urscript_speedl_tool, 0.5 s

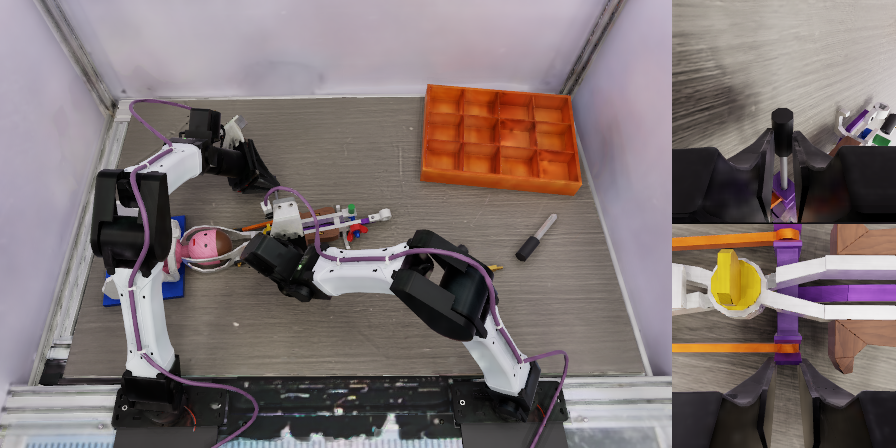R -113 937 453, -18 64 75, 97 1 22, 18. L -157 920 623, 64 69 33, 72 -70 7, 13. Camera 962, -1 87 49, 100 2 0

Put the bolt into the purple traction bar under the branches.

speedl(in_tool([0.000, 0.001, 0.001, 0.00, 0.00, 0.00]), a=5) # right
rq_move(255) # right
speedl(in_tool([-0.004, -0.011, 0.019, 0.01, -0.20, -0.08]), a=5) # left
rq_move(255) # left
